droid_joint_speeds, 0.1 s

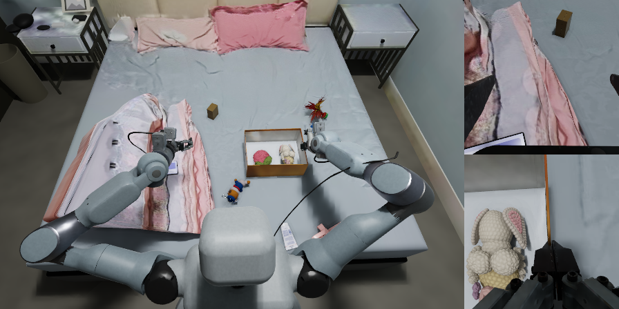R joints -95 -50 38 99 147 -24 13, 584 -361 102, 50 0 -87, -2 -100 -1, 2. L joints 112 20 -101 -124 -140 30 -56, 543 215 288, 81 -12 -57, -13 -99 2, 101. Camera -92 5 1153, 53 -1 -85, -4 -100 -2

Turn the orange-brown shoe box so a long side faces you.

[0.00, 0.00, 0.00, 0.00, 0.00, 0.00, 0.00, 1.00, 0.00, 0.00, 0.00, 0.00, 0.00, 0.00, 0.00, 0.00]
